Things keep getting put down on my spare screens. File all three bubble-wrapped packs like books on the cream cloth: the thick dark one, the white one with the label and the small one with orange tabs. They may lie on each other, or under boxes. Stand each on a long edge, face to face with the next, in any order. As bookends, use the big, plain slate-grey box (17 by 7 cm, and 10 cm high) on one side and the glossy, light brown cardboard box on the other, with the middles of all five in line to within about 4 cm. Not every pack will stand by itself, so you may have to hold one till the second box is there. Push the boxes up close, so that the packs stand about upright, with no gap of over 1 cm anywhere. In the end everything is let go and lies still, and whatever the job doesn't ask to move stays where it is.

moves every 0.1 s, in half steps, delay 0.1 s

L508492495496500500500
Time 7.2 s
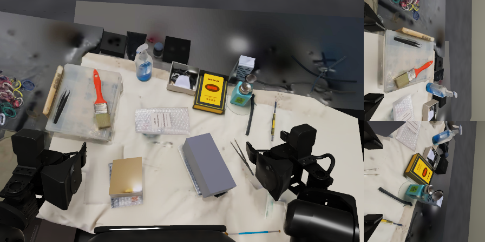C569 R580679308474560576594500533105e583668192 L446680301511559580599497488105e431672187

L515482491490498501500
L529458481479496503500
L519472486481496504500e411492597
L531458470466494502500e331448617
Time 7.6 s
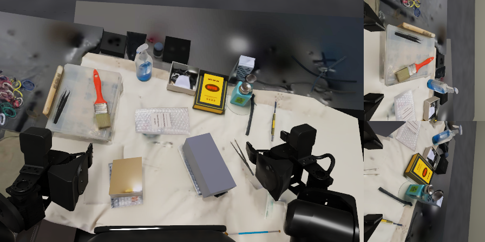C569 R580679308474560576594500533105e583668192 L451678299511563577599497488105e427672196

L553446451448490502500e209334667
L569454426426486504500e174216739
L563502391399480513500e238158781
L530552369379468529500e337146778
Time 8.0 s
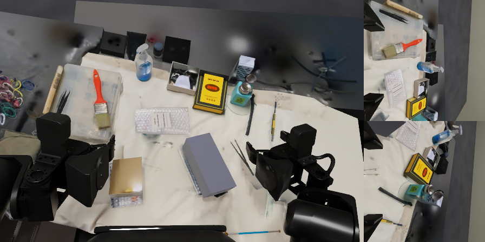C569 R580679308474560576594500533105e583668192 L471661301525561575597488478105e403661217

L490582365365454544500e414140761
L462598371359442556500e472174735
L440600387361436567500e512212698
L433592404370436573500e543256669
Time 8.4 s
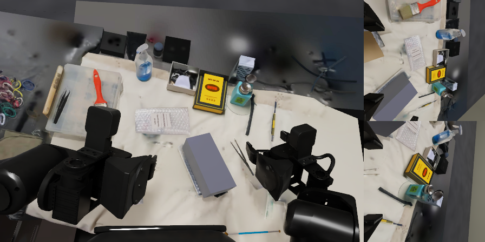C569 R580679308474560576594500533105e583668192 L494658286537581546592474471105e394636249

L429572437399442571500e549304622
L442544468435458556500e547362578
L468516498478482526500e523434531
L492502505498496506500
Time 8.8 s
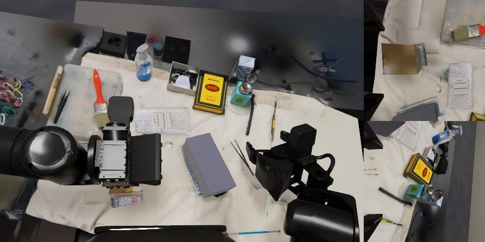C569 R580679308474560576594500533105e583668192 L488668274502600501600498504105e400609268

hold
hold
hold
hold
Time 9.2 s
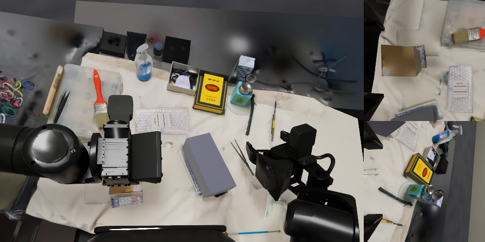C569 R580679308474560576594500533105e583668192 L487668275500600500600500506105e401607269

L500510500
L500518500
L501538503
L500554507e505500503
L498570506497502501500e508502505
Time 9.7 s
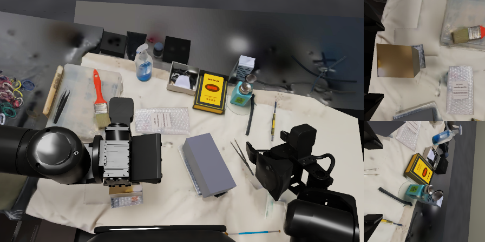C569 R580679308474560576594500533105e583668192 L487672275500600501600500506105e401609269

L496576509
L497562505
L497546498
L500528500
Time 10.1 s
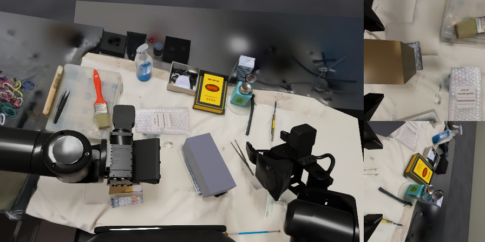C569 R580679308474560576594500533105e583668192 L487686277500600500600500505105e403611270

L501518498e506488506
L500508500500500500460e506484506
L496502502500500500460
L500502500500500500460
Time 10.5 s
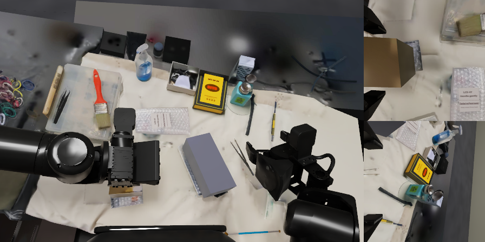C569 R580679308474560576594500533105e583668192 L487689277500600500600500504089e404610271

L502500501500500500460
L500502500500500500460
L500502500500500500460
L500500500500500500460
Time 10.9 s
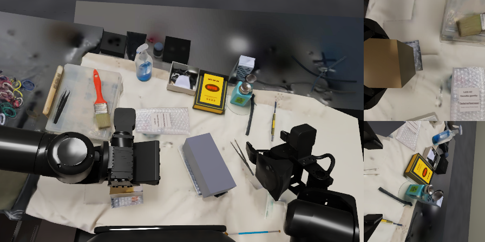C569 R580679308474560576594500533105e583668192 L487689277500600500600500504077e404610271

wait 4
L500490500
L500478500
L479454499
L461436498501498498490
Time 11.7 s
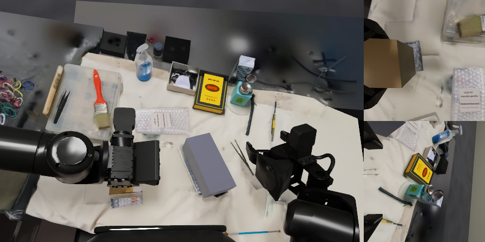C569 R580679308474560576594500533105e583668192 L486687276499600499600501504076e402609269

L428448494
L405470489504498498490
L391490484
L392498483500498500490
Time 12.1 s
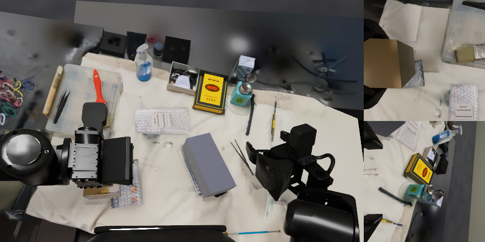C569 R580679308474560576594500533105e583668192 L470679274500600500600500506076e388604256

L394512484
L394522487500496500490
L426544490
L456560495
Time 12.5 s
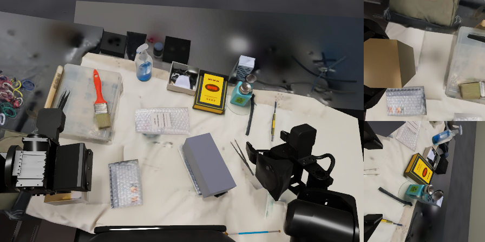C569 R580679308474560576594500533105e583668192 L449683271500600500600500507076e376605236

L483554494
L492542495
L500524500
L502512501
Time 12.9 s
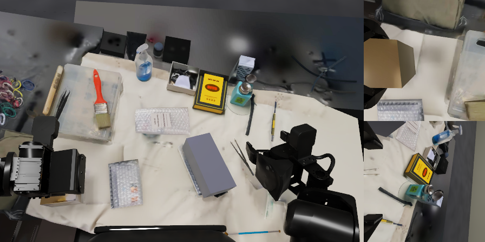C569 R580679308474560576594500533105e583668192 L445693270500600500600500508076e375607233

L501508503
L502506501
L502506501
L502504501
L502504501
L500504500
L500504500
L502504501
R488496507496496502500 L502504501501498498528
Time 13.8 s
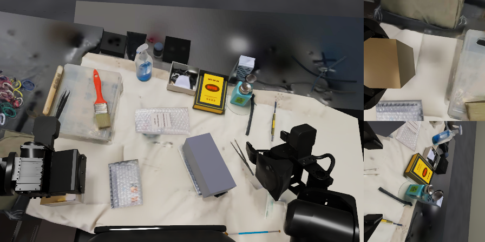C569 R580679308474560576594500533105e584669193 L445693270499600500600501508077e375607233

R475492513494492506500 L500504500501498498528
R445476534488482511500 L501502498500500500525
R422470547482476517500 L500500500500500500510
R403458559486468517500 L500492500
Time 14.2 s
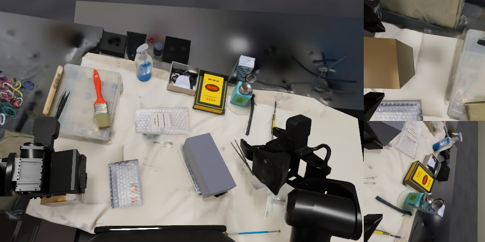C569 R575679310467564570592507538105e587669200 L445694271500600500600500508103e375607233

R437468538489482510500 L500492500
R433468538483484508500e610426602 L500484500
R404474526471482508500e617404628 L502462501
R372458525461478508500e611384667 L501442503
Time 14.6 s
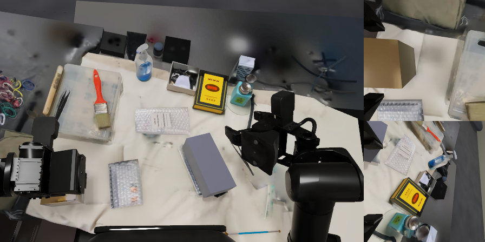C569 R559675318451565558584518551105e595667220 L445692270500600499600500509105e375607232

R343448503456480502500e594376682 L499422513506498494500
R318442483451482495500e583360692 L495410518509496489500
R311446457448490485500e565356690 L488416533514490478500
R316460431441500474500e533366688 L486426541520486470500
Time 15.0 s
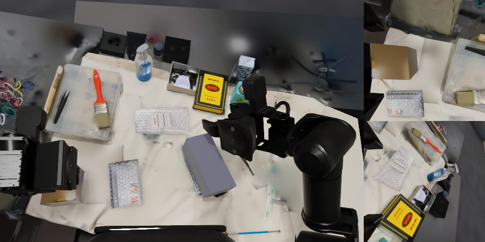C569 R543675321445568548579524557105e602660232 L445679271504600501599496510105e373604227

R330484409434510462500e497382681 L480440546521484468500
R341508395430514450500e464398674 L480450546519484467500
R360538378429518440500e434420657 L477456547519482467460
R375562369434518433500e407442637 L478456545519482467460
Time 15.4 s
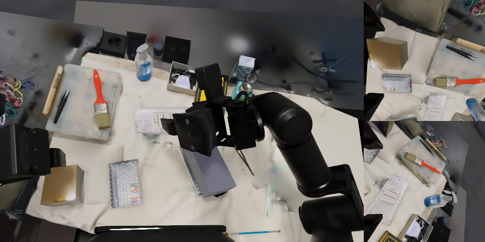C569 R512667315445576536578531554105e601649254 L442666280529594517593468519101e371604210

R392582361442516434500e409440619 L477456542518484469460
R406586365456512443500e415434602 L476456544518484469474
R435586379473514454500e428442578 L478464538517486473487
R455582392482514465500 L479470532514488478494
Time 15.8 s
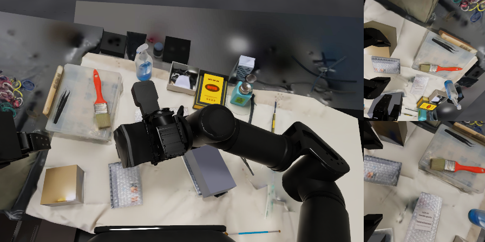C569 R492680292478597511593518533105e587640273 L438657289548582532580445523057e372606201

R470576407485514471500 L487480520507492485500
R473570416486514477500e431482529 L491488513505494492500
R481548440492508483500 L497494505
R491532463496504488500 Le499492497
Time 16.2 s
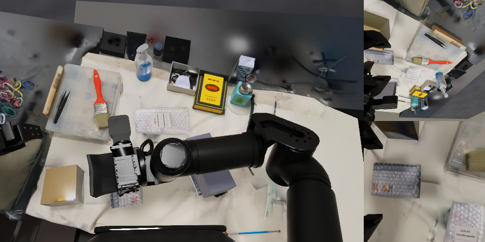C569 R486694275496600502598503521105e575635280 L436653292553575539573436524053e372607198

R495514485499502494500e482490510 Le499490502
R500506493e493486507
hold
hold
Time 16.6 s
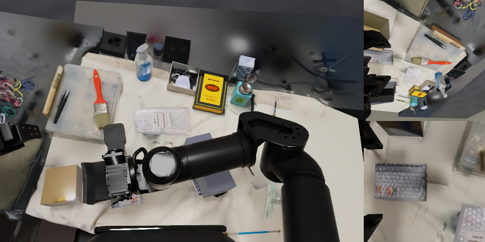C569 R485697272500600501598500520105e571634282 L436653292553575539573436524053e372606197

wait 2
R498508499
R500514500500502500500
R502532501e495484508
R503548499498502499500e491480511
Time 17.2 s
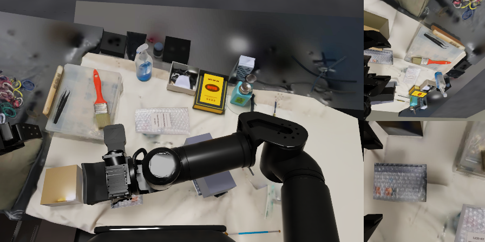C569 R484699271499600500598501520105e571634282 L436653292553575540573436524053e372606197

R508556505499502497500
R508558505501504498500
R506552502
R503544495e486498503
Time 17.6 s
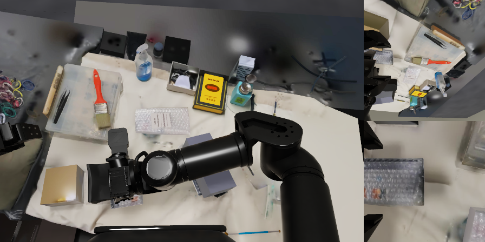C569 R485708272499600501598501518105e570633282 L436653292553575540573436524053e372606197

R501528498e486486507
R503516502
R502508504501500498460
R501504503500500500460
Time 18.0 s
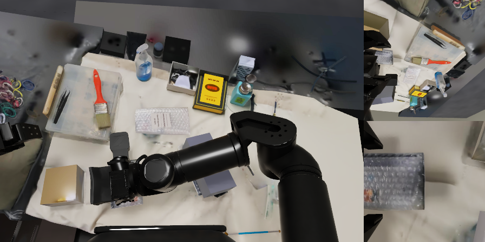C569 R485714271500600500598500517102e568632283 L436653292553575540573436524053e372606197

R499502502500500500460
R501498498500500500460
R503498499500500500460
R503498499500500500460
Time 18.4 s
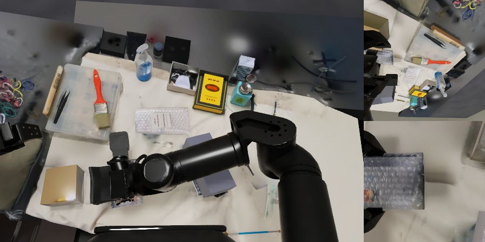C569 R485714272500600500598500517083e567632283 L436653292553575540573436524053e372606197

hold
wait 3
R501486503
R499474502
R493438510497498512490 L507498500
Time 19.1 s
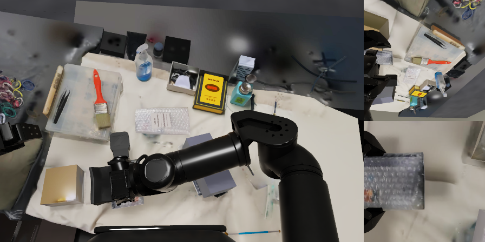C569 R486713271500600500598500518083e569631283 L436653292553575540573436524053e372606197

R492412516495498523490 L514496500
R487398535494496539490 L532494499
R483396537490494548490e587454494 L545490500
R488402545489494550490e586464484 L566486497
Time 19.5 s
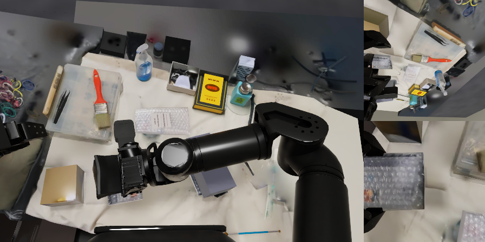C569 R483696274480598494596521520083e579625283 L440652293553575540573436524053e372606199

R490408546491494551490 L578484498
R490412546489496550490 L586482496
R491412547487496549490 L588482497
R491420544490494546490 L585492500
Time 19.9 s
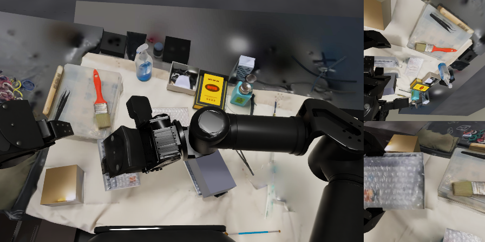C569 R480678281447583483580556522082e593620280 L455649294553575540572435524053e371604206

R492428542493496541490e523512484 L582500503
R495450530494498527490e512516489 L562514507
R497468519495500518490 L547526509
R499486509496500509490 L533536514
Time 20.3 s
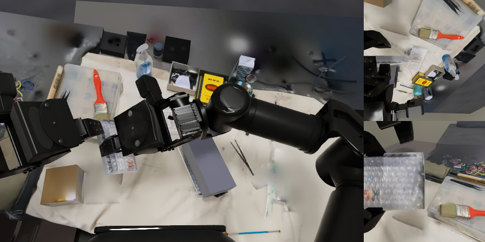C569 R479665287429567477563575521082e598621277 L470649296553574540573435523053e372603220

R500496504 L529542514
L522538514
L516532513
L509522508e505516518
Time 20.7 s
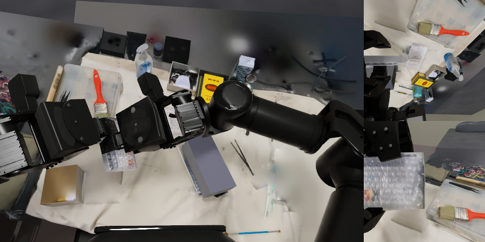C569 R479664288427565477561576520082e598621277 L476656298554574540573435523053e374603228

L504516505e503516509
L502506504498500499460
L500502504500500500460
L499502502500500500460
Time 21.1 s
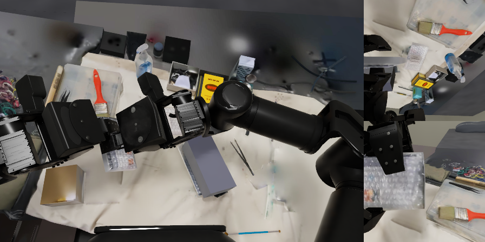C569 R479664288427564477561576520082e598621277 L477658299554575539573435524034e374605231

L497500501499500502476
L497500501499500502487
L497502501500500500488
L500502500500500500488
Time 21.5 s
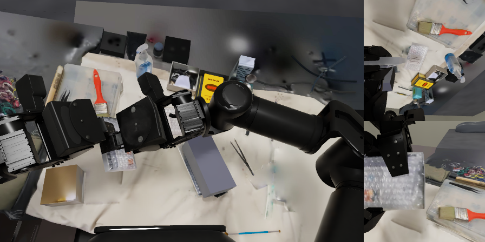C569 R479664288427564477561577520082e598621277 L477658299554575539573435523013e374605231

L500500500
L498500499
L498502499
L500502500
L500500500
R500500500500500500524
R500500500500500500524
R500500500500500500521
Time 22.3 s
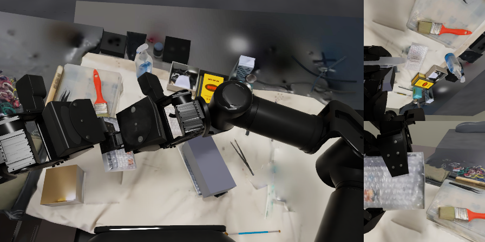C569 R479664288427564477561577520090e598621277 L477658299554575539573435523013e374605231

R500500500500500500508
hold
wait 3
R508494503
R517486506
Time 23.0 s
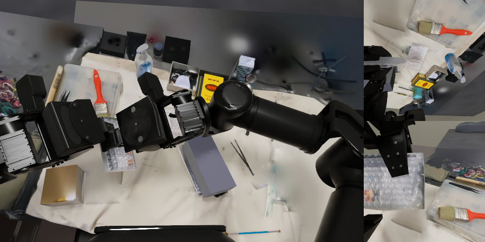C569 R479664288427564477561577520105e598621277 L477658299554575539573436523013e374605231

R543470514502500497500
R563458517504500493500
R588466514512500482500 L495502497498500503490
R608482506517500470500 L492502495498502506490
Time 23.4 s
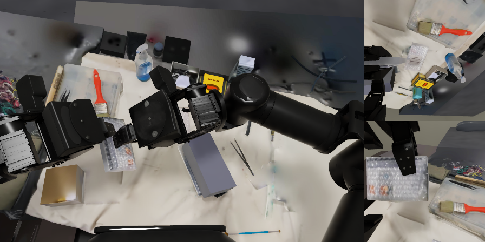C569 R488658290430568477564574521105e604616274 L477658299553575539573436524013e374605231

R613500494519498463500 L484502487497504515490
R607512488521498456500e544472464 L477504480496506521490
R604516484521498456500e537480465 L471504472496510528490
R599516483522498459500 L465506466494510534490
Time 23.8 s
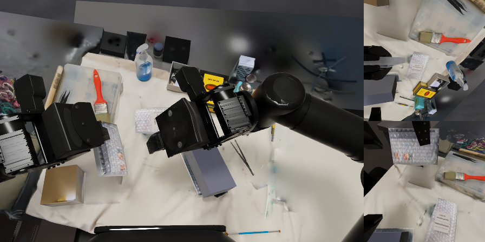C569 R511660289453587487582549531105e613609267 L472660296544583535581447524013e374604231

R604518484521498456500 L463504464493512536490
R604520484521498456500 L466504464493512536490
R591516485518498461500 L471504472495510530490
R581514486516498465500 L479504474495510526490
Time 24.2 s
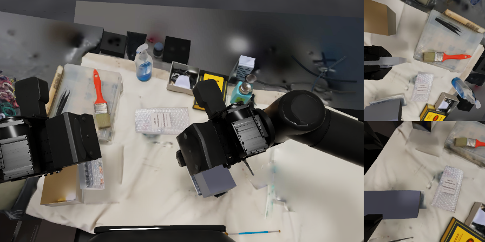C569 R532663286482598501591516537105e620605261 L464662289523593528594471520013e375602233

R557510489511498476500 L485504483496506517490
R536508492507498485500 L493502486496504509490
R518504498504500493500e504482493 L495502492498502506490
R506502499e502482497 L500500496
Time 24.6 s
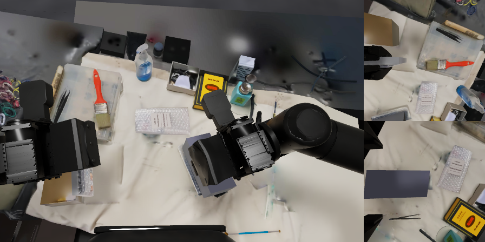C569 R542665284497600508592500539105e622603258 L461662286513596525597482518013e376602235

hold
hold
hold
hold
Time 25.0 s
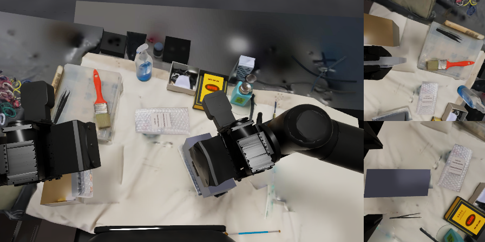C569 R543665284498600508592499539105e622601257 L461662286513596525597483517013e376601235

R502508501
R502516501
R502538501
R502554504
R502568504e493512510
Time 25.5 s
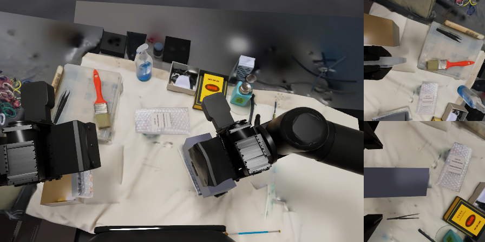C569 R543670285497600510592499539105e622603258 L461662286513596525597483517013e376601235

R502574504497498501500e491514511
R503560502
R504544498
R499528497
